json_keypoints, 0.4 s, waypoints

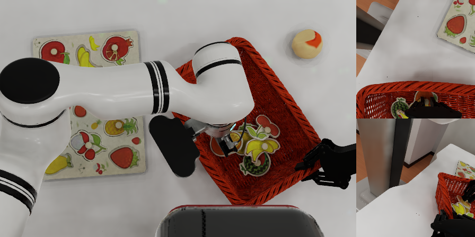R 174 -174 80, -19 72 -67, 81 51 31, 14. L 235 -30 39, -10 -14 -98, 87 47 -16, 16. Camera 139 39 851, 17 2 -99, 1 -100 -2
{"right": {"points": [197.1, -260.1, 159.9, 160.0, -182.6, 74.4, 187.4, -165.4, 84.9]}, "left": {"points": [246.8, -12.7, 156.9, 250.8, -21.1, 35.8, 219.0, -38.2, 41.5]}}

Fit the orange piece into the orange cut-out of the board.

{"right": {"points": [196.6, -259.9, 160.9, 162.1, -181.3, 75.7, 186.4, -166.1, 85.2]}, "left": {"points": [247.9, -12.3, 154.7, 243.6, -25.0, 35.0, 226.2, -34.4, 38.3]}}
